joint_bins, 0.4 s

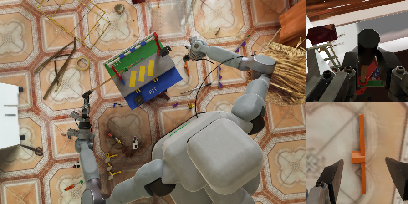R joints -38 40 -24 81 124 -37 56, 392 -332 89, 1 3 -100, -39 -92 -3, 55. L joints 55 -25 13 -72 -127 22 63, 508 338 415, 74 -65 20, -26 0 96, 22. Camera 223 91 1533, 4 -3 -100, -56 -83 0

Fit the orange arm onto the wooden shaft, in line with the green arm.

146 128 103 118 139 132 122 139 128 128 128 128 128 128 128 0
